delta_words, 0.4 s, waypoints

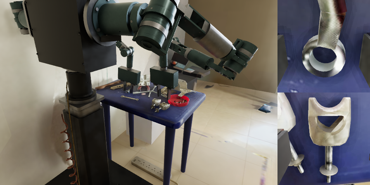R 139 404 911, 7 99 8, 73 0 -68, 56. L -77 470 1160, -9 99 12, 87 13 -48, 49. Camera 488, 0 39 92, 100 0 0

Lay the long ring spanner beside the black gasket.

R right 0 tipaway 0 open 1 L right 0 tipaway 0 close 49
